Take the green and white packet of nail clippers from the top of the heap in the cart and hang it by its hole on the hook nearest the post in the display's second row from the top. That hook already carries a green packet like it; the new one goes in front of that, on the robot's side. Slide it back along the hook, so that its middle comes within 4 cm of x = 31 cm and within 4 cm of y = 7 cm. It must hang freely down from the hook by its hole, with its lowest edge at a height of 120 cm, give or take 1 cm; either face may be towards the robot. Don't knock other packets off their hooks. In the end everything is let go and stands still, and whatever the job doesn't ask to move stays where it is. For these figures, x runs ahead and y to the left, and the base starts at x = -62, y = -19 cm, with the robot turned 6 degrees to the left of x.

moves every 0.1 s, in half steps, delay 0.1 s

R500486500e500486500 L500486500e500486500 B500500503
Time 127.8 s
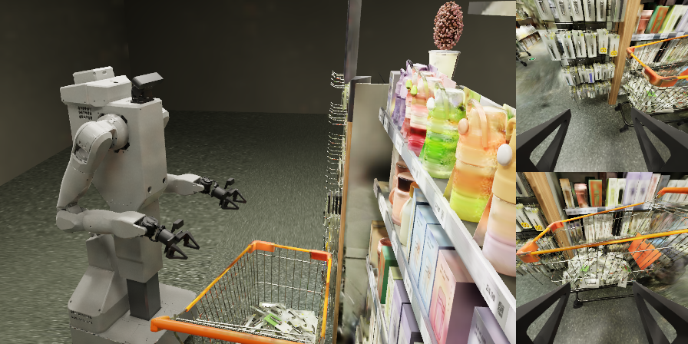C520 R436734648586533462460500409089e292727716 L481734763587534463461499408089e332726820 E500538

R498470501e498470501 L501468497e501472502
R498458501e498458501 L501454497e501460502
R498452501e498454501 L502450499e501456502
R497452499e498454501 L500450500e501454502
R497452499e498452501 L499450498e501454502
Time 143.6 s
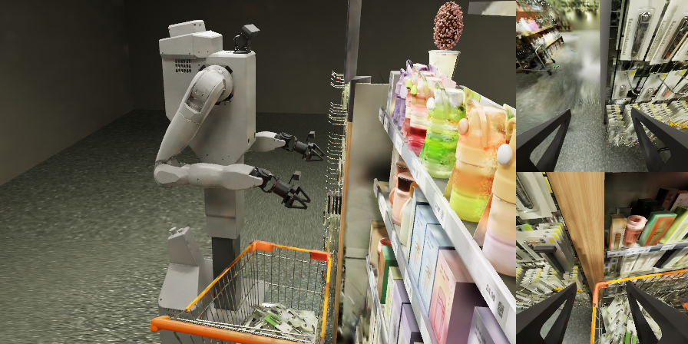C520 R552696675586545474471501404071e403676725 L585684804592534478477500403089e428677834 E500538

R432596449510510528500 L500496500
R431594448510512528500 L500496500
R435594455512510528500 L500496500
R435596455512510528500e493494479 L500496500
R439600456512510528500 L500496500
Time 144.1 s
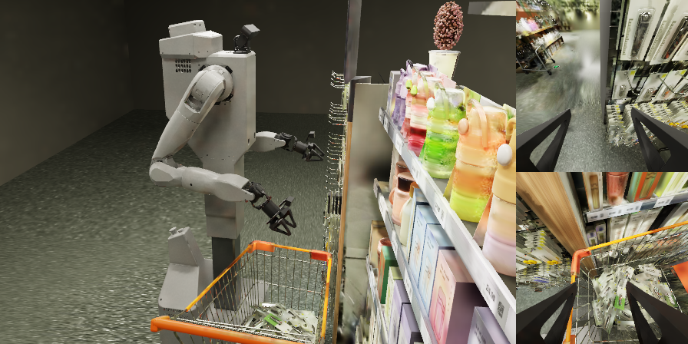C520 R535720663569567473461503408071e399675723 L585684804592534478477500403089e428677834 E500538

R443602455511510530500 L500496500
R452606457511512530500 L500496500
R463606463510512528500 L500496500
R473608469512512528500 L500496500
R475612471512512528500e552518466 L500496500
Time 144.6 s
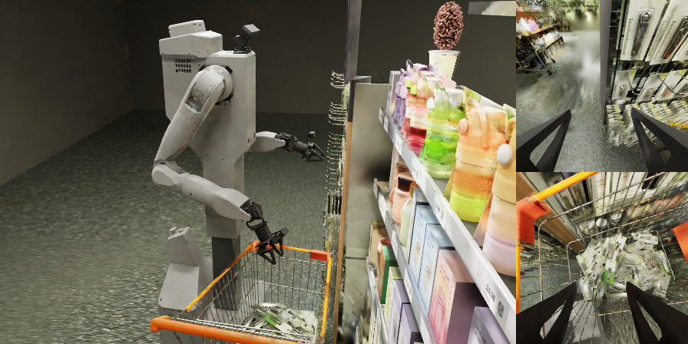C520 R521749653546585475452500412071e404677718 L585684804592534478477500403089e428677834 E500538

R486614472512512528500e561520462 L500496500
R490614474510510528500 L500496500
R502614481510510528500 L500496500
R508614490512512528500 L500496500
R510606492511510524500 L500496500
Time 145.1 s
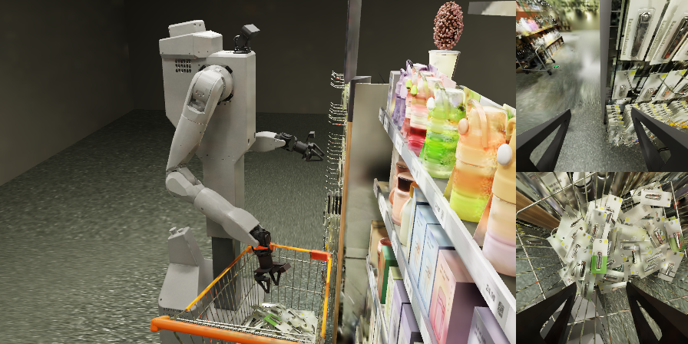C520 R515779647520596481443495418071e421683711 L585684804592534478477500403089e428677834 E500538

R510596492511510522500e596510461 L500496500
R506578490508508519500e581504458 L500496500
R505560485505506515500 L500496500
R504538483502504510500 L500496500
R506522489502502508500 L500496500
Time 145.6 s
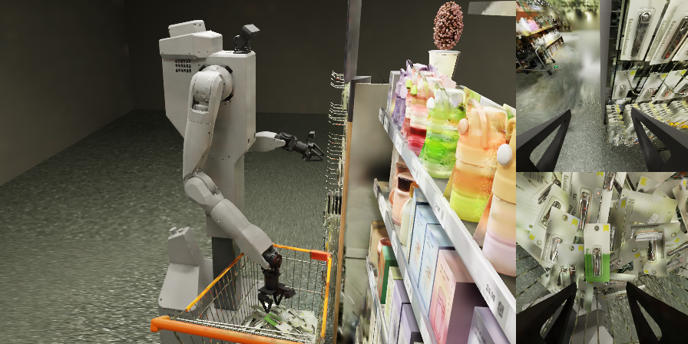C520 R516802647501599489439492421071e441686705 L585684804592534478477500403089e428677834 E500538

R505508495 L500496500
R505498497 L500496500
L500496500
L500496500
L500496500
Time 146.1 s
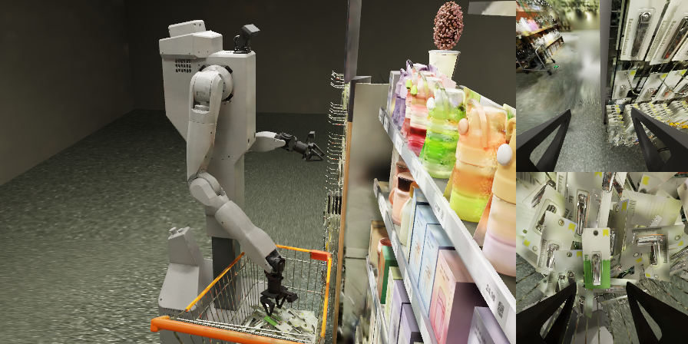C520 R517803646500599489438491422071e446686703 L585684804592534478477500403089e428677834 E500538

R498498498 L500496500
L500496500
R500496498 L500496500
R500496500 L500496500
R500496500 L500496500
R500496500 L500496500
R500496500 L500496500
R500496500 L500496500
R500496500 L500496500
R500496500 L500496500
R500496500 L500496500
R500496500 L500496500
R500496500 L500496500
R500496500 L500496500
R500496500 L500496500
R500496500 L500496500
R500496500 L500496500
R500496500 L500496500
R500496500
R500496500 L500496500
R498502502 L500496500
R499506504502500502500 L500496500
R495510507505500503500 L500496500
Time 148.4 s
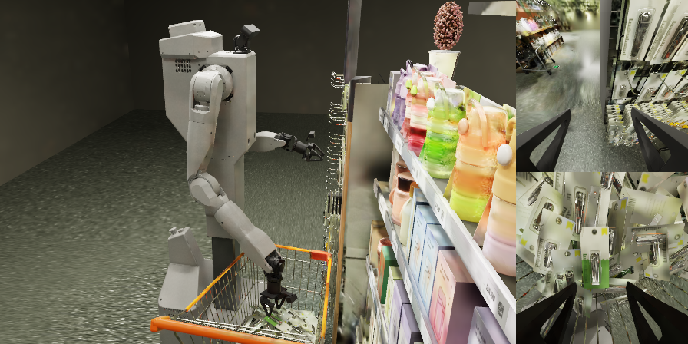C520 R516804646499599489438491422071e446686702 L585684804592534478477500403089e428677834 E500538

R497508507505498505500 L500496500
R503506505505498505500 L500496500
R502506508506498507500 L500496500
R501502506505498505500e507492478 L500496500
R503504505505498503500e505492476 L500496500
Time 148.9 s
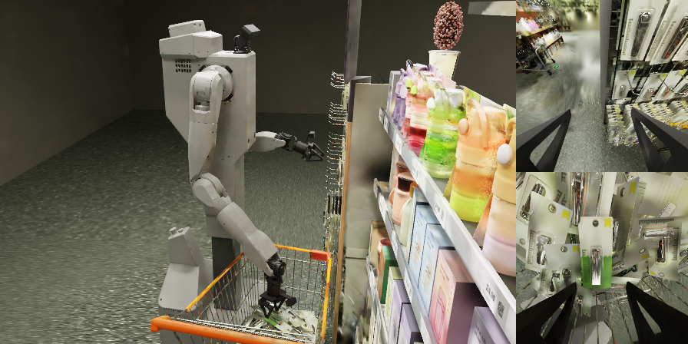C520 R515808648494600494440491420071e449685700 L585684804592534478477500403089e428677834 E500538

R495506497503500503500 L500496500
R493506495503500505500 L500496500
R498508502 L500496500
R500508502 L500496500
R500508502 L500496500
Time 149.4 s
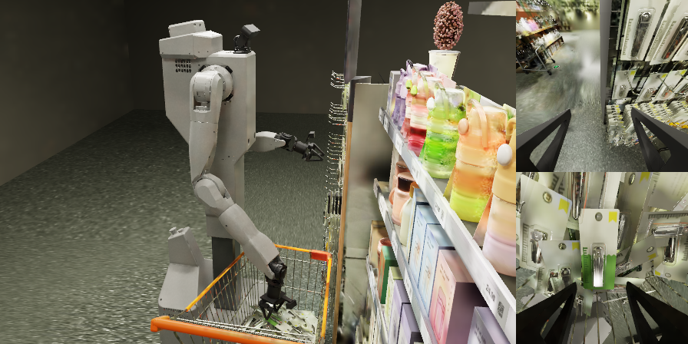C520 R514810649491600497441492420071e451685697 L585684804592534478477500403089e428677834 E500538

R498510500 L500496500
R498510500e506492482 L500496500
R500508498e504492481 L500496500
R498504492 L500496500
R498502490 L500496500
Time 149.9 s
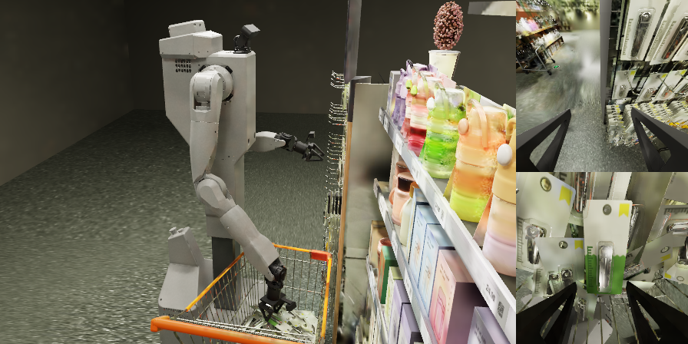C520 R514814651491600498441493419071e453684695 L585684804592534478477500403089e428677834 E500538

R499502496 L500496500
R500502500 L500496500
R500502502 L500496500
R500502502 L500496500
L500496500
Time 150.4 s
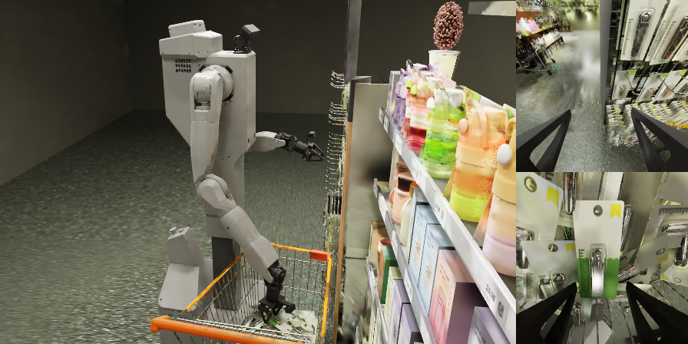C520 R513815650491600497441492420071e454684694 L585684804592534478477500403089e428677834 E500538

Re500494490 L500496500
R502496500e499494488 L500496500
R501496494 L500496500
R499496494 L500496500
R500496500 L500496500
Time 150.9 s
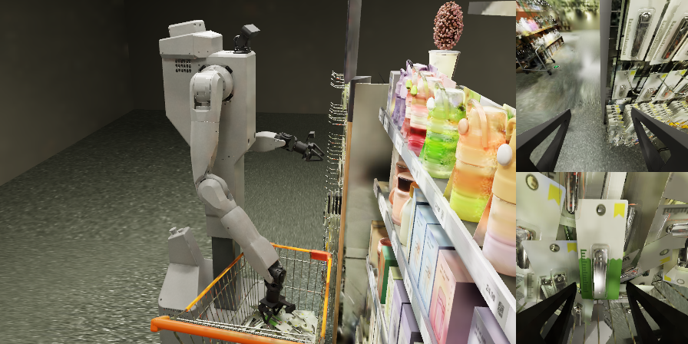C520 R514816650491600497441493420071e454684693 L585684804592534478477500403089e428677834 E500538

R501496504 L500496500
L500496500
L500496500
L500496500
L500496500
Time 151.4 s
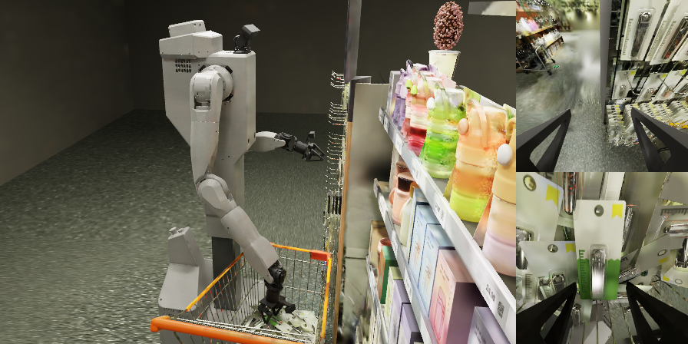C520 R513816650491600497441492420071e454684693 L585684804592534478477500403089e428677834 E500538

L500496500
L500496500
hold
L500496500
L500496500
L500496500
L500496500
L500496500
L500496500
L500496500
L500496500
L500496500
L500496500
L500496500
L500496500
R500496500500500500470 L500496500
R500496500500500500470 L500496500
R500496500500500500483 L500496500
R500496498500500500491 L500496500
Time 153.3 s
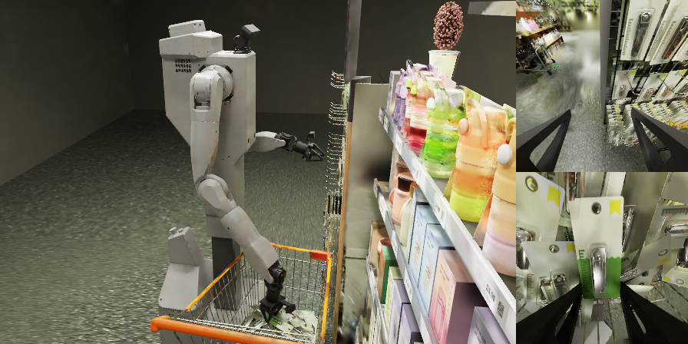C520 R514816650491600497441493420052e454684692 L585684804592534478477500403089e428677834 E500538

R500496498500500500491 L500496500
R500496498500500500491 L500496500
R502496500 L500496500
R500496500 L500496500
R500496500 L500496500
R500496500 L500496500
R500496500 L500496500
R500496500 L500496500
R500496500 L500496500
R500496500 L500496500
R500496500 L500496500
R500496500 L500496500
R500496500 L500496500
R500496500 L500496500
R500496500 L500496500
R500496500 L500496500
R500496498 L500496500
R500496500 L500496500
R500496500 L500496500
R500496500 L500496500
R500496500 L500496500
R500496500 L500496500
R500496500 L500496500
R500488498 L500496500
R497482497 L500496500
R498470492 L500496500
R494464491 L500496500
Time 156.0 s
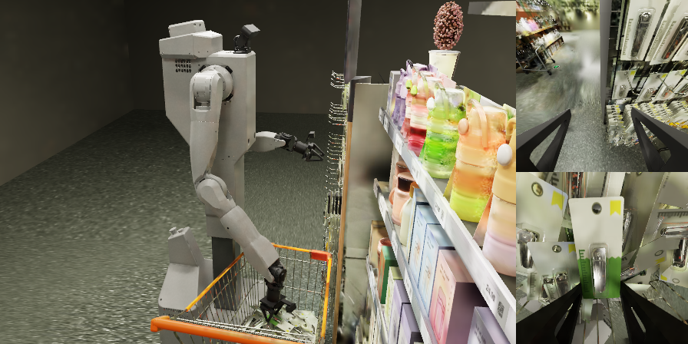C520 R514814649491600497441492419052e452684693 L585684804592534478477500403089e428677834 E500538

R490450492498498498490 L500496500
R491438496497498495490 L500496500
R493416504493498487490e400490501 L500496500
R492402508490498484490e386484502 L500496500
R492382512487496476490 L500496500
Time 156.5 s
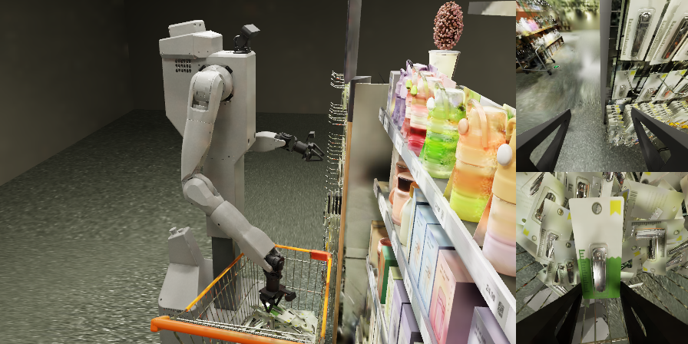C520 R515799647498600493441493420052e437683694 L585684804592534478477500403089e428677834 E500538

R494368518483494471490 L500496500
R497358525483494467490e364460513 L500496500
R499350533482494463490e364452505 L500496500
R499344535481494459490e367444502 L500496500
R500338529477494460490e374440503
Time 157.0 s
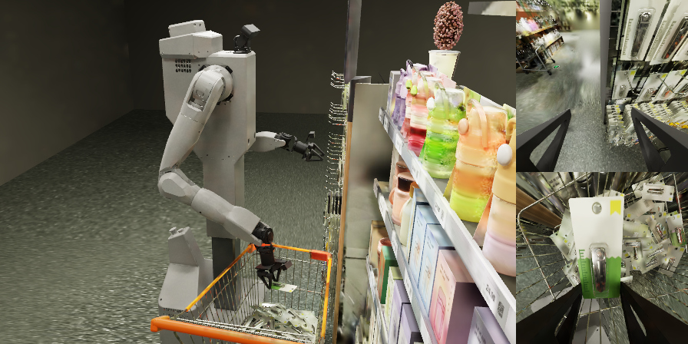C520 R516771650521596481443496418052e411677696 L585684804592534478477500403089e428677834 E500538

R503336530476494458490e384438505 L500496500
R505338534476494458490e395438509 L500496500
R510344535476494458490e411444515 L500496500
R511354532479494462490 L500496500
R515368531480494463490 L500496500
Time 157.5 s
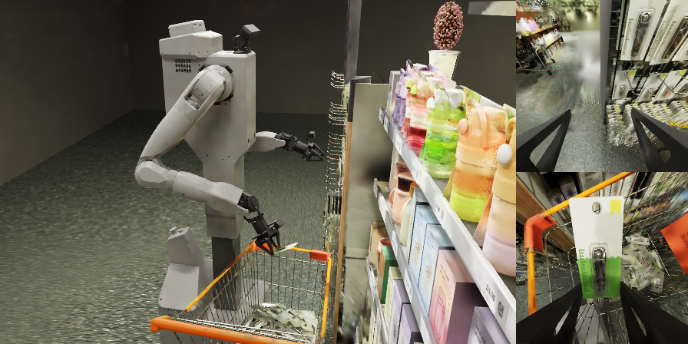C520 R520735657553577465446500416052e388666698 L585684804592534478477500403089e428677834 E500538

R519372531480494463490 L500496500
R526372533482494463490 L500496500
R529372537481492461490e472478531 L500496500
R529374537479494462490e479484533 L500496500
R529374537481496461490 L500496500
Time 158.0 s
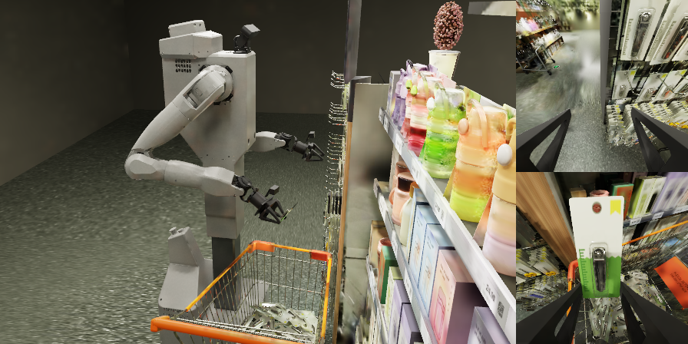C520 R527702663577547457451501413052e378659701 L585684804592534478477500403089e428677834 E500538

R530376536481496461490 L500496500
R532372532479496462490 L500496500
R534372532479496462490 L500496500
R534370534479494462490 L500496500
R533378530482494463490e521518514 L500496500
